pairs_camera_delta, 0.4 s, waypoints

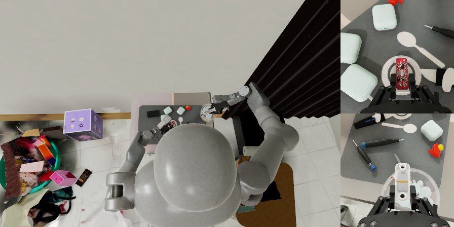R 266 -18 1225, -65 40 65, -20 -91 36, 22. L 0 81 1294, 56 -25 79, 68 68 -27, 19. Camera 1263, -1 -36 -93

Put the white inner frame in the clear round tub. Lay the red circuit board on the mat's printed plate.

R: position x=+23 y=-1 z=+44 rotation rx=+0.4 ry=+0.2 rz=+0.3 grip=-11 | L: position x=+0 y=+2 z=+9 rotation rx=+0.4 ry=+0.1 rz=+0.1 grip=+12
